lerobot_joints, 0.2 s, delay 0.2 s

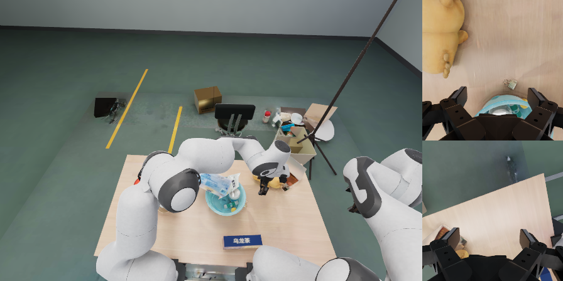R joints -19 -27 -27 -140 -13 115 26, 270 -566 310, 0 0 -100, -95 32 0, 85. L joints -13 31 -44 -104 24 121 -16, 388 -234 162, -6 6 -100, -99 9 6, 85. Camera -44 24 1064, 63 1 -78, 4 -100 2
{"right_j1.pos": -19.4, "right_j2.pos": -27.0, "right_j3.pos": -27.1, "right_j4.pos": -140.5, "right_j5.pos": -13.5, "right_j6.pos": 115.4, "right_j7.pos": 25.6, "right_grip.pos": 100, "left_j1.pos": -13.1, "left_j2.pos": 31.4, "left_j3.pos": -43.5, "left_j4.pos": -104.0, "left_j5.pos": 24.2, "left_j6.pos": 120.6, "left_j7.pos": -16.4, "left_grip.pos": 100}

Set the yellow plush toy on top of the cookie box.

{"right_j1.pos": -19.4, "right_j2.pos": -27.0, "right_j3.pos": -27.1, "right_j4.pos": -140.5, "right_j5.pos": -13.5, "right_j6.pos": 115.4, "right_j7.pos": 25.6, "right_grip.pos": 100, "left_j1.pos": -16.0, "left_j2.pos": 42.1, "left_j3.pos": -40.5, "left_j4.pos": -88.4, "left_j5.pos": 25.5, "left_j6.pos": 116.3, "left_j7.pos": -7.8, "left_grip.pos": 100}
